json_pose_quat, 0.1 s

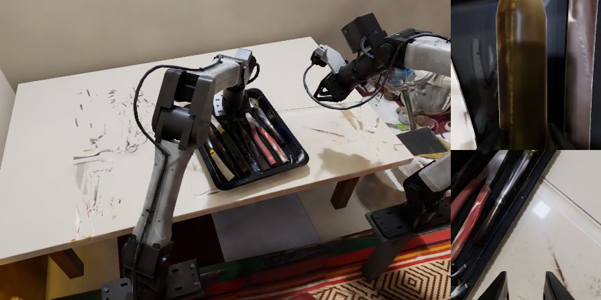R 316 -189 176, 48 35 -80, 59 -81 0, 24. L 435 22 37, 33 -3 -94, -8 -100 0, 26. Camera -296 232 743, 64 -17 -75, -27 -96 -1
{"right": {"position": [0.316, -0.189, 0.176], "rotation": [0.098, -0.903, -0.294, -0.297], "gripper": 0.024}, "left": {"position": [0.435, 0.022, 0.037], "rotation": [0.008, 0.985, -0.038, 0.168], "gripper": 0.026}}

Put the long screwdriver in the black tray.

{"right": {"rotation": [0.098, -0.903, -0.294, -0.296]}, "left": {"position": [0.436, 0.023, 0.036], "rotation": [0.008, 0.985, -0.038, 0.167], "gripper": 0.039}}
